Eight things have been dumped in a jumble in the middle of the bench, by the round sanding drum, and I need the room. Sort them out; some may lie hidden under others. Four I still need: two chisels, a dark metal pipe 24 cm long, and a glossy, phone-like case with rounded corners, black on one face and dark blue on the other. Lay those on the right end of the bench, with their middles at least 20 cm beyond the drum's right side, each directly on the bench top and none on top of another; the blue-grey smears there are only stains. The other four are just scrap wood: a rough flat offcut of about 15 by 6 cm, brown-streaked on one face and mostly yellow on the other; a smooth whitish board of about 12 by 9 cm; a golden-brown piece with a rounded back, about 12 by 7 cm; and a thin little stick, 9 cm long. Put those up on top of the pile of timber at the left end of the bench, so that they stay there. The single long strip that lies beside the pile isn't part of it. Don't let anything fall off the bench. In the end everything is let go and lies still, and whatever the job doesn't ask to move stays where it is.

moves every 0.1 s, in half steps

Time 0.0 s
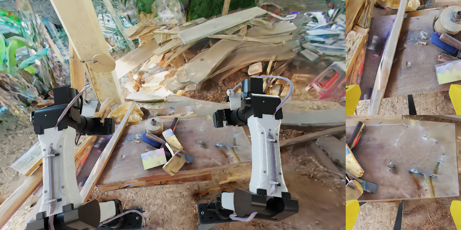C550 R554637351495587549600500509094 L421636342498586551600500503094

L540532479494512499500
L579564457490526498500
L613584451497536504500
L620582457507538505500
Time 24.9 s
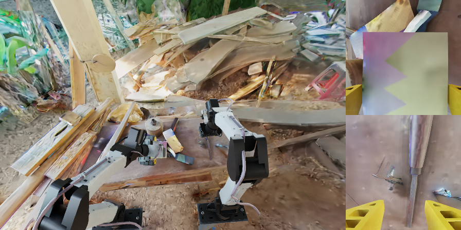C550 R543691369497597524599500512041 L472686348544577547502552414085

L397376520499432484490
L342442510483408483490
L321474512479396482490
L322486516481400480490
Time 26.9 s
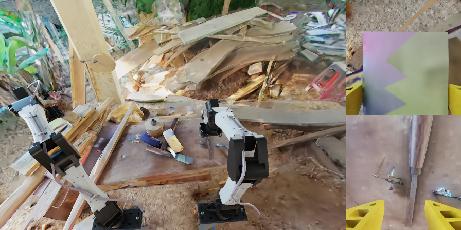C550 R543691369497597524599500512041 L334665377460583539569500572085

L471580458482446476490
L563634390450448450490
L540606424469456468490
L489552482498464502490
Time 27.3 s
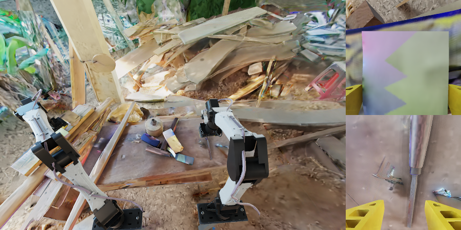C550 R543691369497597524599500512041 L336683369472594518552500585085

L472498507509476518490
L491496492499484508490
L501498486495490503490
L500498488495492503490
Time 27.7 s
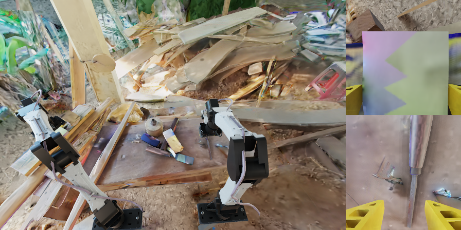C550 R543691369497597524599500512041 L334683370467592520547498588085

L500498488495492503490
L500498488495492503490
L502498488493494503490
L502498490495496503490
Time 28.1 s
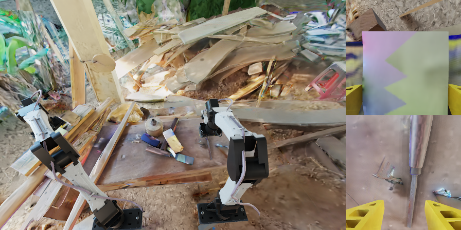C550 R543691369497597524599500512041 L333683369466592518544499590085

L501498494
L501498496
hold
hold
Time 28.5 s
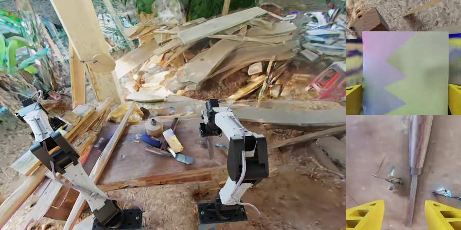C550 R543691369497597524599500512041 L333683368465592516543501590085

L500496502
L500496502
L500496502
L500496502
L500496502
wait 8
L505508497498502498490
L510522492495502495490
L505518497498502498490
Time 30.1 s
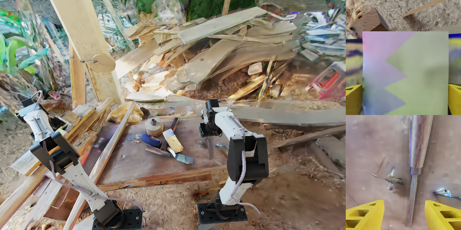C550 R543691369497597524599500512041 L333683368465592516543501590085

L500514502500502500490
L497510506500502500514
L497506506500502500510
L480458523510502510509
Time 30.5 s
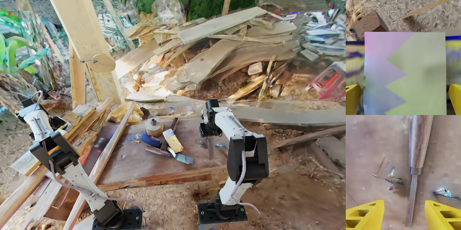C550 R543691369497597524599500512041 L333682368463591518543500590093

L462410542521502520500
L495382536517506517500
L540402517505510505500
L644500457468516474500
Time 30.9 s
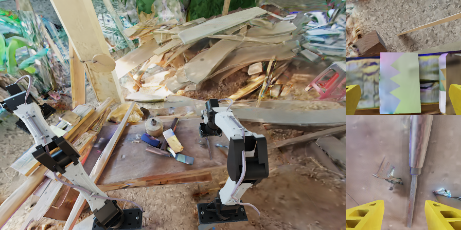C550 R543691369497597524599500512041 L335658369455585527545496589093

L727568417442524453500
L725572450459524468500
L670522515500522502500
L635504541519516518500
